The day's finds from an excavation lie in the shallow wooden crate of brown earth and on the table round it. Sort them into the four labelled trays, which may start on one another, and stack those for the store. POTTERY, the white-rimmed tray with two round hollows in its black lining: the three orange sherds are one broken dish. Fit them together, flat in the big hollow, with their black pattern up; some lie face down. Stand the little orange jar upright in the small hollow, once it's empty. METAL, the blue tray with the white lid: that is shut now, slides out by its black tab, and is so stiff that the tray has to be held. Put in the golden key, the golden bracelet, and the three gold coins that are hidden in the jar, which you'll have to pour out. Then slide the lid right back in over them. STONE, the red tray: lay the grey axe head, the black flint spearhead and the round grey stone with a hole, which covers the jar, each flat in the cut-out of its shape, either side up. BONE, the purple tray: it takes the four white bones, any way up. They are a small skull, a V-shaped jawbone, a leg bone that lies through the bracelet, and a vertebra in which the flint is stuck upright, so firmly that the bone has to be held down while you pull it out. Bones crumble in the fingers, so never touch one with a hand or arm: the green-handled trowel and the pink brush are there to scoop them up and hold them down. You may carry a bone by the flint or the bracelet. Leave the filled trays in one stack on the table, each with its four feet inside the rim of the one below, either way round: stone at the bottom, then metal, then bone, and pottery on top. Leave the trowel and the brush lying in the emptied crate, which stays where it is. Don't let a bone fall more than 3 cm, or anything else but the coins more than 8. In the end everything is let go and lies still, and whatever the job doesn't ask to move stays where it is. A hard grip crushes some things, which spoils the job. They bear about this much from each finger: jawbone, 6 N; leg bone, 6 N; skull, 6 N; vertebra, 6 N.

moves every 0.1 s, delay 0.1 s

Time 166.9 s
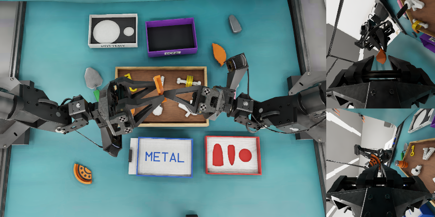C578 R497623286403493524498598520005 L497616280597494524485565575049

R503502505503501495497 L472503486501503504500
R501504511506502492497 L470506485502504508500
R495506521510504488497 L473511482503506514500
R489507528512505486497 L476516481503508518500
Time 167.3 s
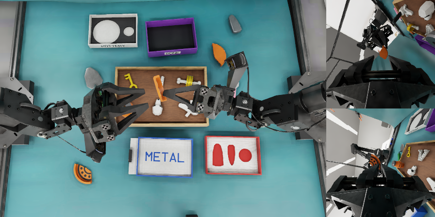C578 R497626288403500525506597525005 L489618275598500520484563576049

R483505531509503485497 L478518480504509520500
R481504532506501486497 L479519480504510520500
R480504532505499486497 L479520479504510521500
R479503532505498486497 L479521479504511521500
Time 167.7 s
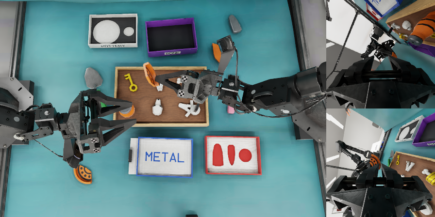C578 R492632299406516529526590534005 L482623268597522510479554581049

R478504531505497485497 L480520478500513519500
R477506531506496484497 L480520479497514517500
R477509533506496484497 L479520479497515516500
R477510533506495483497 L479521481497514516500
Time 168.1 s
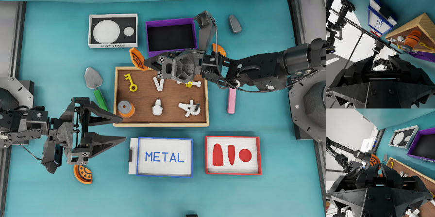C578 R485635310409532527541582540005 L476629260591542494483550585049

R477509534507495484497 L479522482499514518500
R477508533507494484497 L480520482500514518500
R484504522505496490497 L486514489500509512500
R484503523505496490497 L488511488502509512500
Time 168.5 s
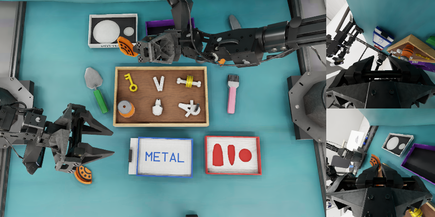C578 R478640322416548525554569549005 L468636253578558478487549586049

R481503526506495488497 L487511484504511514500
R484501519504496491497 L490509488503508511500
R484500525504497491497 L490509487505509511500
R480503527506494489497 L488511484506510513500
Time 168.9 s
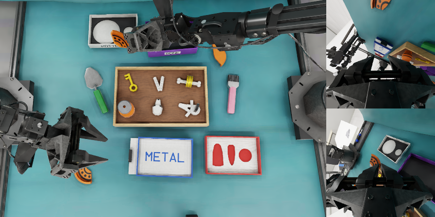C578 R473644329422558523560558555004 L464639249567569473490545589049

R484500521506495491497 L490510487505508511500
R485500525506496491497 L489511487507509512500
R480500528507495490497 L488512486509510513500
R483498522505496492497 L491510489508508511500
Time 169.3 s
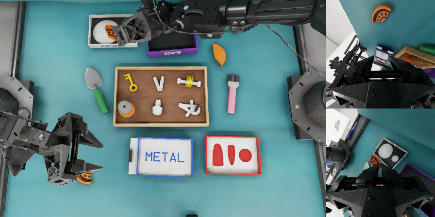C578 R468648337429567522563546562004 L460642245554579472493537593049

R483497525506495492497 L490510489509508510500
R480499529507494490497 L489511488512509512500
R483497522506495493497 L491509490509507509500
R484498524506496492497 L490509490511508509500
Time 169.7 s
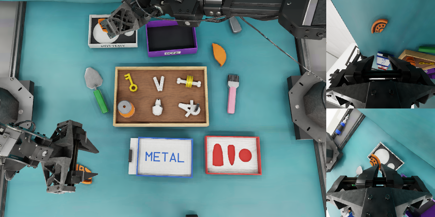C578 R463652346438575522564533569004 L456646241541588477499526597049

R481498527508495491497 L489510490513509510500
R482500524509493487497 L485514485513512514500
R485499518509492486497 L482515481511514517500
R490493509507495492497 L488511487507509512500
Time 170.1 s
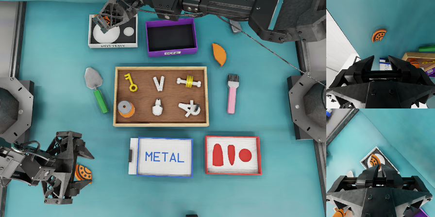C578 R458657354448582525563517576004 L452650236527595485507513599049

R494490504506495493497 L489510489505508511500
R495487500506495493497 L488510489505508511500
R495487497505495492497 L487510488505508512500
R494485494504496496497 L491507491504506508500
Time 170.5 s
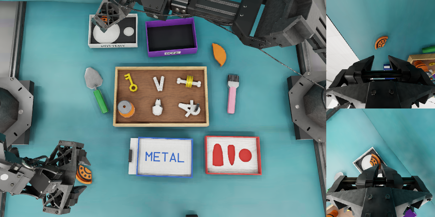C578 R458660357458587527560504580004 L448654233513599490516508598049

R493484493502497500497 L493505493503505507500
R493485494 L493505494503505507500
R494484496 L492505493503505506500
R494484495 L491506493503505506500
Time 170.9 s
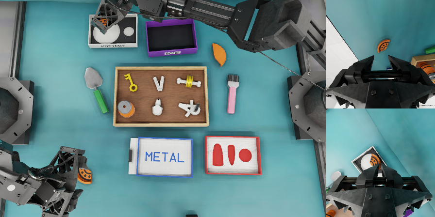C578 R458660357461588528558500582004 L445656230505600493520506598049

R493483495501499503497 L493504493502505506500
R494484496 L494504494502504506500
R496486496 L493504495503504506500
R498489499 L494503496502503504500
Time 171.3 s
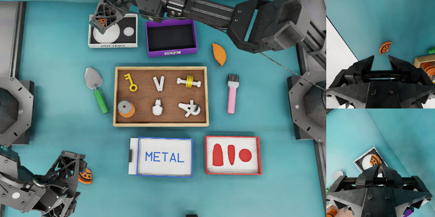C578 R457659356460587528557500582004 L444657229500600495524505597049

R498489500 L496501497501503502500
R499491501 L497500498
R500494500 L498501499
R500496501 L497501499
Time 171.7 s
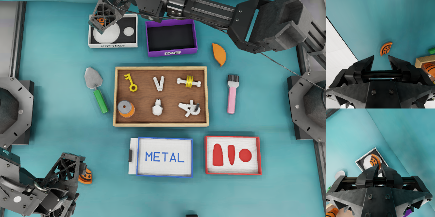C578 R456657356459587528557500582004 L443657228498600496525504597049

L498501499
L498500499
R501502501
L498500500
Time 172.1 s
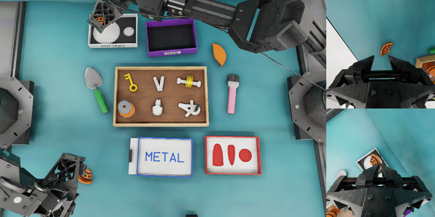C578 R456656356459586528557500582004 L442658228497600496526504596049

hold
hold
hold
hold
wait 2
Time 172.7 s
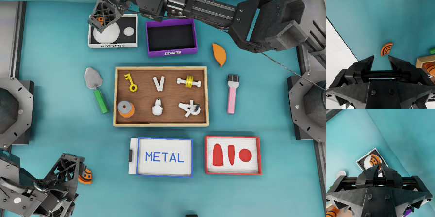C578 R456656356459587528557500582004 L442658228497600497527504596049

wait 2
R501503502
R502507504500499500497
R502512505501498500497
R502515504501497499497
R503511506
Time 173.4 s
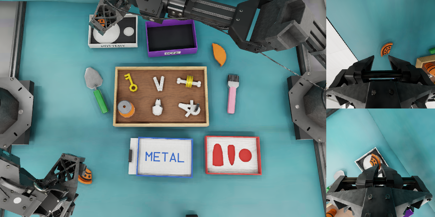C578 R456659356458586528555500583004 L442658228497600497527504596049

R503512505500498499497
R504515506
R504515505
R504515505
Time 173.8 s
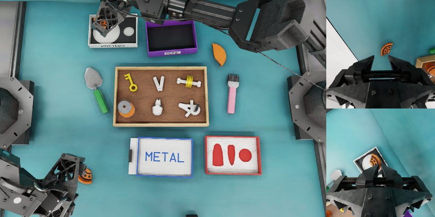C578 R456661356457586528553499585004 L442658228497600497527504596049

R503514505500500499497
R503515504
R504517504
R504516505
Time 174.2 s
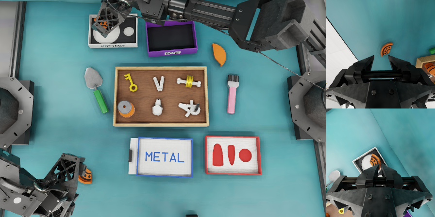C578 R456662356456586528552499585004 L442658228497600497527504596049

R504516505
R505514506
R504515505
R504515505
R504515505
R504515505
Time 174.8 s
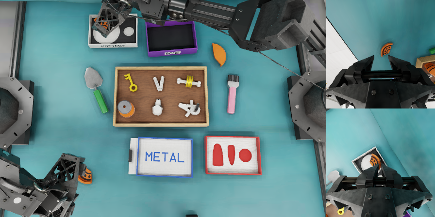C578 R456662357456586528552499585004 L442658228497600497527504596049

R503512504
R501507502
R500503501
hold
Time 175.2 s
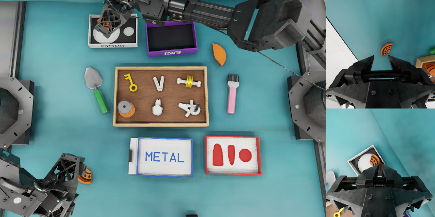C578 R457665358458586528553498585004 L442658228497600497527504596049

hold
R500502499
R501502500
hold
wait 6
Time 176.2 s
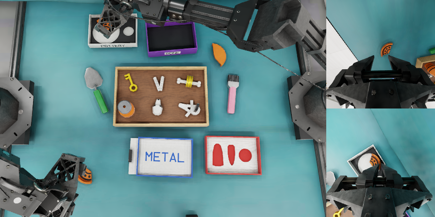C578 R457666358458586528553498585004 L442658228497600497527504596049

hold
R500499500500500501514
R500501500500500500508
R500500500500500500505
hold
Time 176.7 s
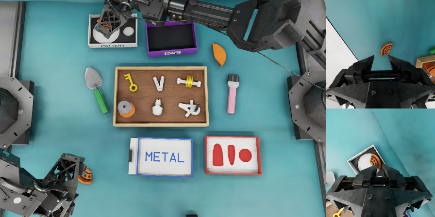C578 R457666358458586528553499585013 L442658228497600497527504596049

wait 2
R500498501
hold
R500498501
R500495500
R500491501
R500481499
R499470501
R497465500
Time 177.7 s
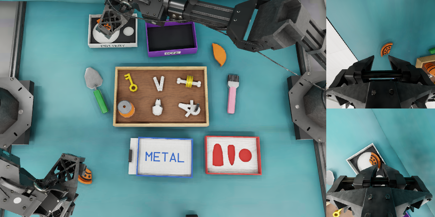C578 R458666357460588527552498585012 L442658228497600497527504596049

R496463501501500503500
R496469502501500504500
R496476501501500504500
R496480501501500503500
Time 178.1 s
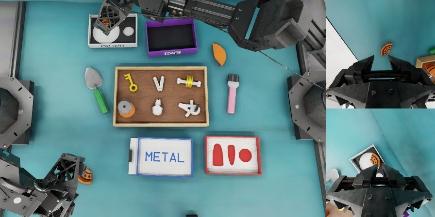C578 R458661357460588527552498585012 L442658228497600497527504596049

R497480501501500503500
R497481501501500503500
R497482501501500503500
R497485501
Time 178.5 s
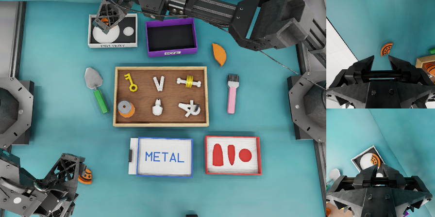C578 R458659357459587527552498585012 L442658228497600497527504596049

R498492501
R499495500
R499497500
R500498500
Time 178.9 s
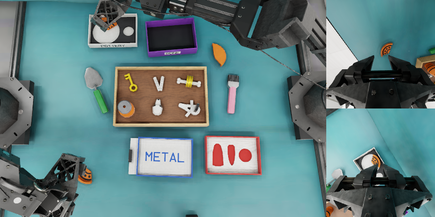C578 R457657358458587527552499585012 L442658228497600497527504596049

hold
hold
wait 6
R505500498 L500500501500499500468
R510499496499500499500 L500500501500499501468
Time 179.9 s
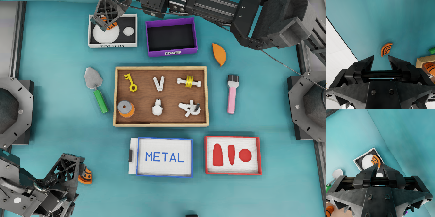C578 R457656357458586527552499585012 L442658228497600497527504596038

R523498491498500497500 L500499500500499500480
R533499487497500495500 L501499501
R527500491497501496500
R529501490497501496500
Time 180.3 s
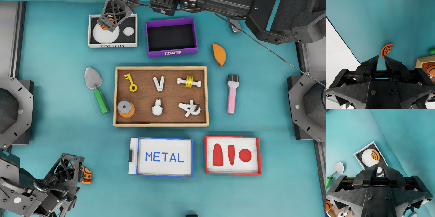C578 R464653355460588526552499585012 L442658228497600497527504596018

R534504486496500495500
R539501485496500495500
R541500484496501494500
R541501483496501494500
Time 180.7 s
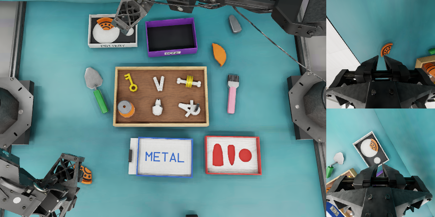C578 R475650350463590523552499585012 L442657228497600497526504596018

R542503482496500494500
R543504483496500494500
R543505483495500493500
R542505483495501493500
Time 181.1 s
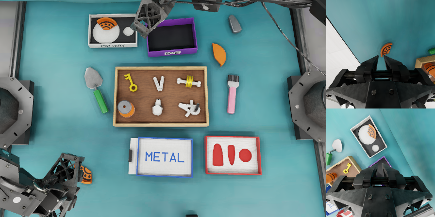C578 R489647345468593520552500585012 L442657228497600497526504596018

R544506484495501492500
R544505482495500492500
R543506483495500492500
R543506482495501493500
